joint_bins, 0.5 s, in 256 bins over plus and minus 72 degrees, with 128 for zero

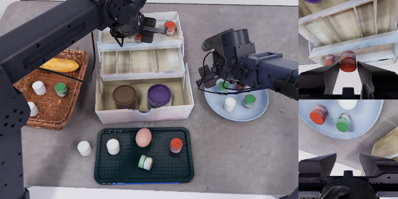R joints 18 96 60 -13 7 -13, 421 -182 101, 63 11 -77, -41 88 -21, 54. L joints -36 114 109 -49 -13 -18, 448 46 211, 58 -14 -80, 22 98 -2, 33. Camera -102 -8 715, 56 3 -83, 4 -100 0

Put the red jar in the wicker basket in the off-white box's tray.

123 126 115 141 125 145 158 128 128 128 128 128 128 55
